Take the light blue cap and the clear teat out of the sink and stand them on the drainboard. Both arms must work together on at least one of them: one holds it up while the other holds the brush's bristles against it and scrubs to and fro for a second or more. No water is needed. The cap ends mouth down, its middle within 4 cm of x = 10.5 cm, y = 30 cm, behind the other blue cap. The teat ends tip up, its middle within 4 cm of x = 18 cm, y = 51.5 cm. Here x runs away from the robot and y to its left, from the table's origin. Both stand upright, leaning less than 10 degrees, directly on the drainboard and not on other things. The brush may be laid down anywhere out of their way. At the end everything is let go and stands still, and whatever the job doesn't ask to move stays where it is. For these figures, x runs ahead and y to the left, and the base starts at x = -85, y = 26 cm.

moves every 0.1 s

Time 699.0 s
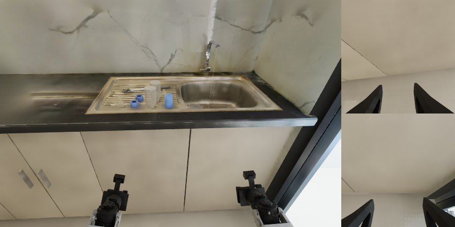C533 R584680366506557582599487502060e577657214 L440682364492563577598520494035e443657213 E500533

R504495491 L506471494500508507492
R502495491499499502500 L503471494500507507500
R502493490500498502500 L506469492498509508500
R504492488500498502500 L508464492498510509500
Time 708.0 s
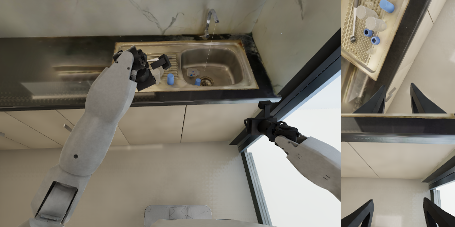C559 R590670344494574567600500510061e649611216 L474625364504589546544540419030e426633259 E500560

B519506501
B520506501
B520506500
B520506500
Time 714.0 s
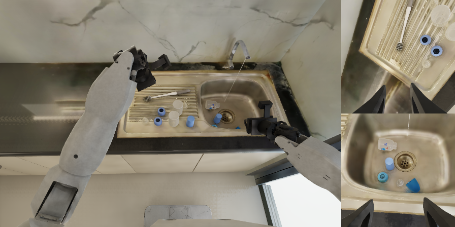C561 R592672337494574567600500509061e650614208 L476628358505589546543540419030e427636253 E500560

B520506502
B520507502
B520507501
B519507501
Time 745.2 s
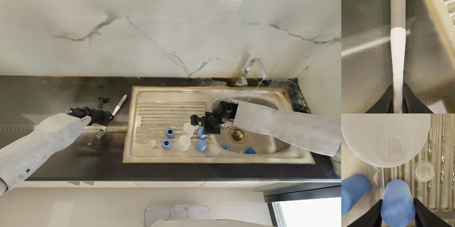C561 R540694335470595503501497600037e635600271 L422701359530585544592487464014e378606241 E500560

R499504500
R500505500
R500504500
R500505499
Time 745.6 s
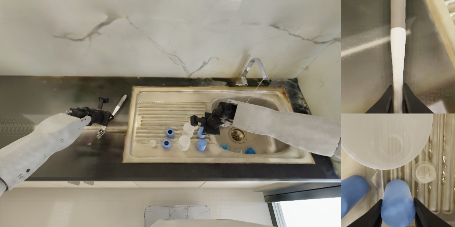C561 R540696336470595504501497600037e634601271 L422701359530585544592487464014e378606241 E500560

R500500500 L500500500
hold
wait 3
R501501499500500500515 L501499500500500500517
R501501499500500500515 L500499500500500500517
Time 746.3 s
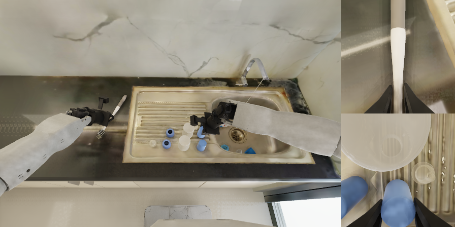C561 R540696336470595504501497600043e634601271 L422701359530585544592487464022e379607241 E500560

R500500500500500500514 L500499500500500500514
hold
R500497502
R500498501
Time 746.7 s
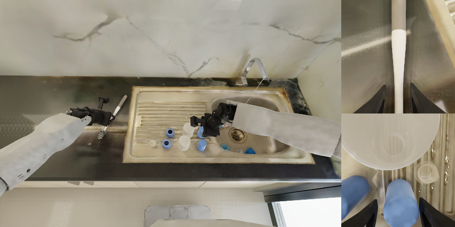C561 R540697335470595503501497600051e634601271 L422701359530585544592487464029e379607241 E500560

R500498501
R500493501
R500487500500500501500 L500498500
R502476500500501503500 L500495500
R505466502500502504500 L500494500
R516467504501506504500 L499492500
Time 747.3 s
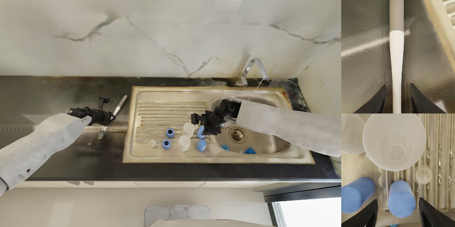C561 R539688335465594504502496600051e638598269 L422701359530584544592486463029e378606241 E500560

R523472503501510504500 L498490499
R533487499500515503500 L497487499
R540501494499518501500 L496485500
R543510490498518500500 L496484499
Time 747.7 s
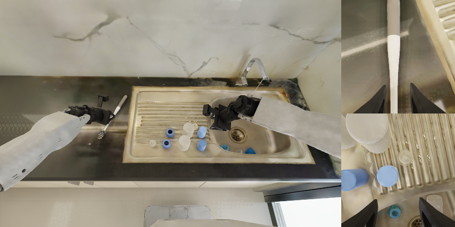C561 R551681337462592514523494597051e646596261 L423696358531584544592486463029e377604240 E500560

R543510490498518501500 L497484498
R527506493498512501500 L497489498
R528504495499512500500 L496488498
R532503498500516501500 L497484496501499500500
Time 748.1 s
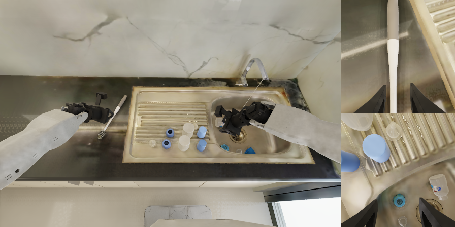C561 R562683336464591521542496591051e652595251 L423691358531584545592486463029e375602239 E500560

R523503495499511501500 L497487497
R530508491498511500500 L495488495
R534507494499516501500 L496485494
R525504495499512501500 L497489494
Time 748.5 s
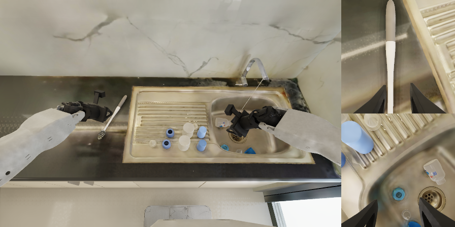C561 R573685336467590527559497581051e655595244 L423686357531583546592486463029e372599237 E500560

R530507493499511499500 L495487495501499500500
R532505496499515501500 L496484493502499500500
R523503496499511501500 L497489492
R528506493499512500500 L495489492501500500500
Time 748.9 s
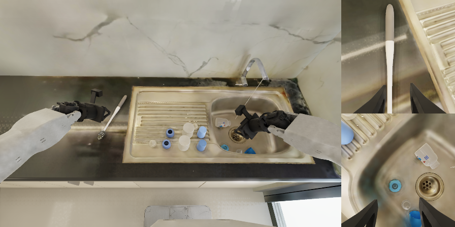C561 R583686335471590532572498570051e658593238 L422681355532582547592486463029e369595234 E500560

R533505496500516501500 L496485491502499500500
R523504495499511501500 L497488493
R526509493497511499500 L495488492501499500500
R526510496497515500500 L495486490502499500500
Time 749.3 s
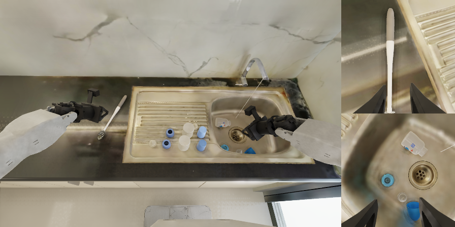C561 R593688334477590537583499555051e660592234 L422676352532581549592486463029e367592232 E500560

R523517495494517499500 L496483487502500499500
R518525491491516497500 L493484487502500500500
R512530491489515497500 L493485489502499500500
R501532492488513498500 L496485489502499500500
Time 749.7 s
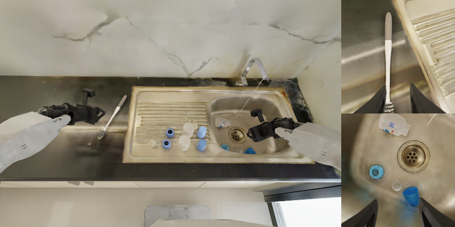C561 R602698332489595530594500534051e658596234 L421670348533579552592486463029e363585228 E500560

R500532493487513498500e484519515 L496488490502499500500
R500531495488514498500e483518517 L496489491
R504529498488513497500 L496490492501499500500
R503529500489512497500 L497490494
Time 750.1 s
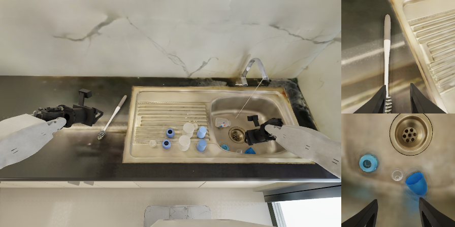C561 R605712329498599513599500515051e651604239 L420666345533577554592486463029e361581225 E500560

R499533497490508498500 L497493495
R496535494491505500500e482513518 L497495496501499500500
R496530494492503500500e486507518 L498496497
R498521499495502500500 L497498497
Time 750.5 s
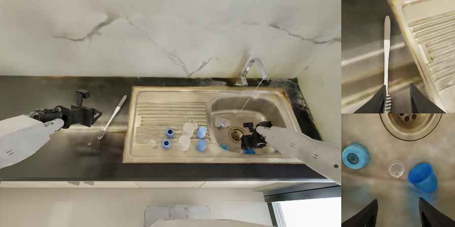C561 R605726324500600500600500507051e644610244 L420664344534577555592486463029e360579224 E500560

R498513506498501500500 L498498498
R498512503498500500500 L498498499
R498512499497500500500e494497514 L499498499
R497510497e497494515 L498498499
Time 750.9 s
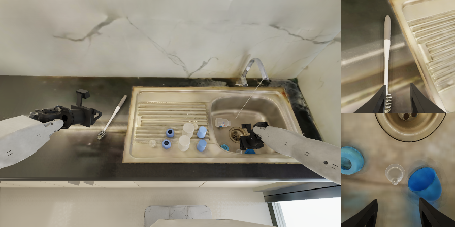C561 R605732323501600496600499507051e641612248 L420664344534577555592486463029e360578224 E500560

R498504504499500501500 L498498500
R499500509 L498498500
R499503506499500500500
R497506500e496496512
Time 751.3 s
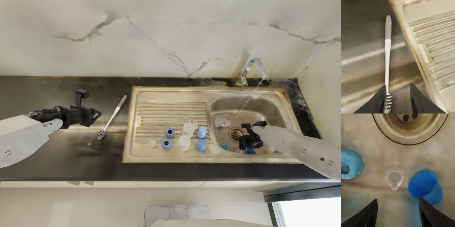C561 R606734325501600495600500507051e640611251 L419664344533577555592486463029e359578224 E500560

R496506499e497494513
R497500503
R498495509
R499495508
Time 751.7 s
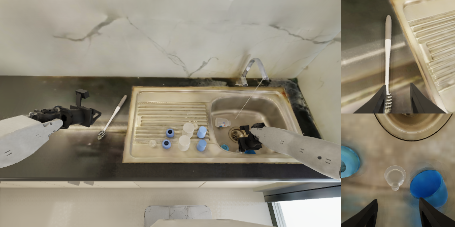C561 R605735324501600494600499508051e640610254 L419664344533577555592486464029e359578224 E500560

R499498502
R498499501
hold
R498499500
hold
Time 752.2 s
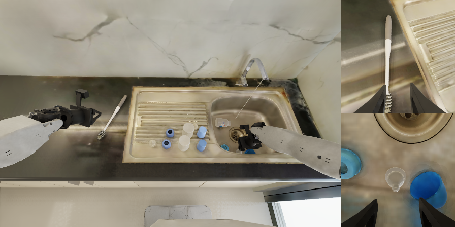C561 R605735324501600495600500507051e639610254 L419664344533577555592486464029e359578224 E500560

hold
hold
R500502500499500500475
R499505500499500500475
R498507500499500500487
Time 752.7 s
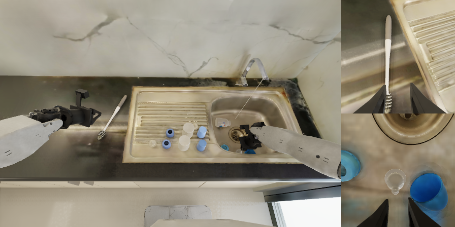C561 R605736325500600494600500507024e639610254 L419664344533577555592486464029e359578224 E500560

R497507499e497497509
R499507498e497495510
R500504503
R499502507
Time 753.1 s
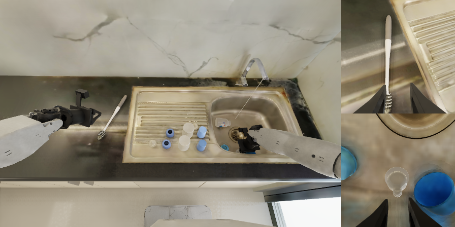C561 R604740323500600492600500507025e637611257 L419664344533577555592486464029e359578224 E500560

R499504505
R498506501
R499507500
R499507500
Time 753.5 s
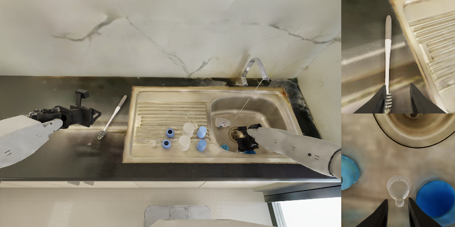C561 R603742325500600494600501506025e635612258 L419664344533577555592486464029e359578224 E500560

R499507498e495500505
R499506497e497499504
hold
R499498504
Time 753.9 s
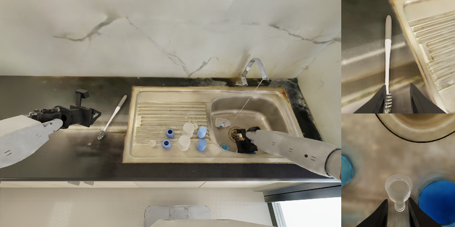C561 R604745322501600493600500508025e634612259 L419664344533577555592486464029e359578224 E500560

R500497504
R500498502
hold
hold
hold
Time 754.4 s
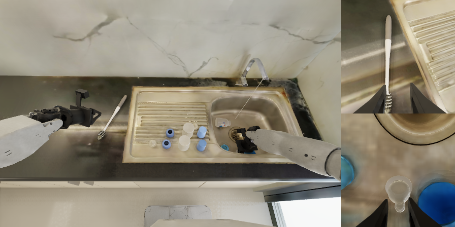C561 R603745323501600493600500508025e634612259 L419664344533577555592486464029e359578224 E500560

R500499500500500501480
R500499500500500501480
R501499500500500500492
hold
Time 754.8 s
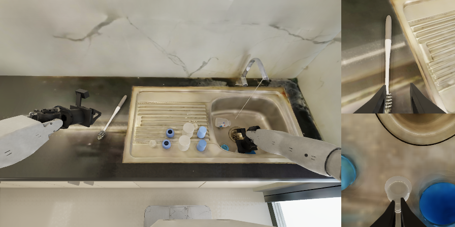C561 R603745323500600493600501507006e634612259 L419664344533577555592486464029e359578224 E500560

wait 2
R501493500500500500506
R501487500
R500472501
R503460502501500501500
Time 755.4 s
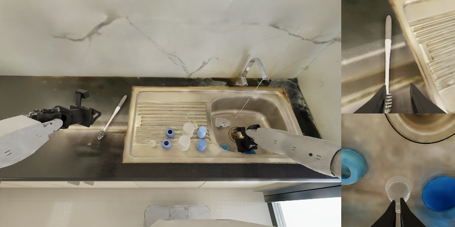C561 R601738323499600493600501508005e638609258 L419664344533577555592486464029e359578224 E500560

R503448504504499503500
R503442505506499504500
R499440504508498506500
R497441506510497508500
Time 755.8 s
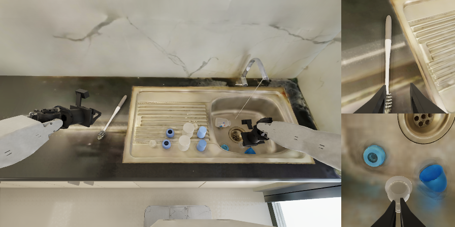C561 R598716325491600502599509511005e650597252 L419664344533577555592486464029e359578224 E500560

R496447505509497508500
R498453505508498506500
R499467503506498504500
R500478501504499503500
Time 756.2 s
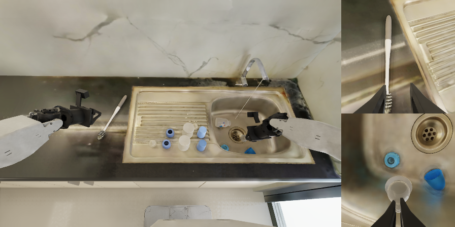C561 R596700328482598512598516515005e658589247 L419664344533577555592486464029e359578224 E500560

R501490500
R502497499
R501499498
hold
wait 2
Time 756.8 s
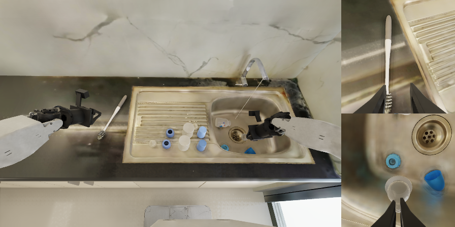C561 R597698328481597513597517515005e658588246 L419664344533577555592486464029e359578224 E500560

hold
hold
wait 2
R495496503501499500500
R491492505502499501500
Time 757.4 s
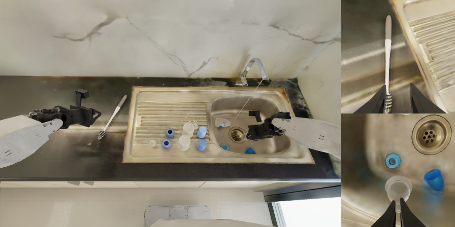C561 R596698328481597513597517516005e659587246 L419664344533577555592486464029e359578224 E500560

R480482510504498503500
R471474516506498504500
R462466523508497506500
R457461526509497507500
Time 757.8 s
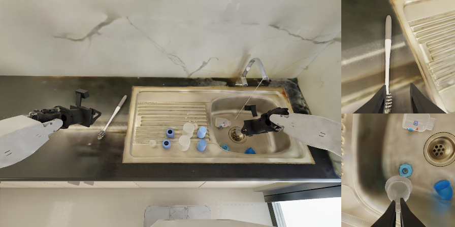C561 R586689334476595521596520520005e658587247 L419664344533577555592486464029e359578224 E500560

R459468522507497505500
R461477517504497504500
R463481515503498504500
R476488509502499503500
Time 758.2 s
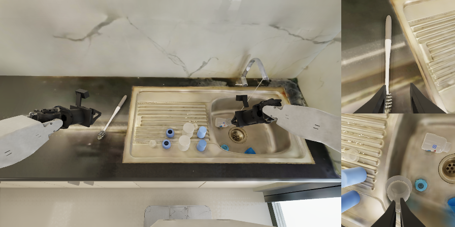C561 R573680340470592526594524525005e655588252 L419664344533577555592486464029e359578224 E500560

R475492508
R469492511
R459490515
R468491511
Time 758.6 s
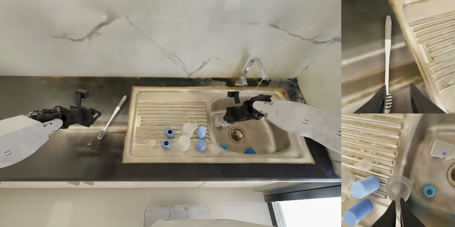C561 R562677344469591527594524525005e651591257 L419664344533577555592486464029e359578224 E500560

R470494509
R469497510500499500500
R463497513e478507525
R466495509e483503521
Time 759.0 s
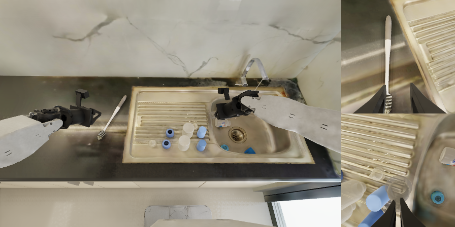C561 R552677348470592526594524525005e645594264 L419664344533577555592486464029e359578224 E500560

R466493509499498501500
R466495511
R463497513
R467495507
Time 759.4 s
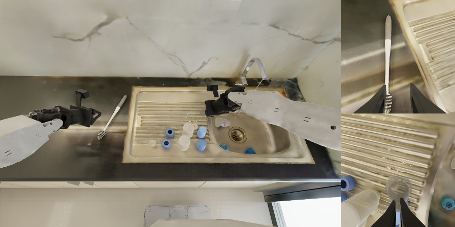C561 R541677351470592525594524525005e637597271 L419664344533577555592486464029e359578224 E500560

R466496503499498500500
R465499503498499498500
R461500506499499497500
R465497502
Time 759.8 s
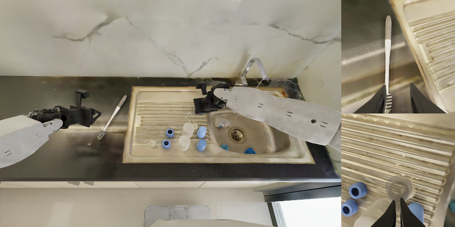C561 R529676353472593524594521525005e629600277 L419664344533577555592486464029e359578224 E500560

R465498499499498499500e477499519
R466502498499499497500e474498521
R462501502499499495500
R466496502
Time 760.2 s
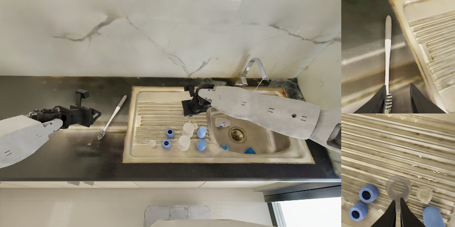C561 R518679352477595522595517526005e619601284 L419664344533577555592486464029e359578224 E500560

R463496499500498499500
R465501498499499497500
R461503500499499496500e464500520
R465500498e472496517
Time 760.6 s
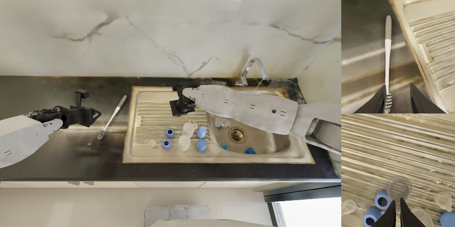C561 R506680352481596520595513527005e608602289 L419664344533577555592486464029e359578224 E500560

R464499498499498498500
R465502501499499496500
R464507501499499495500
R461514496497498496500
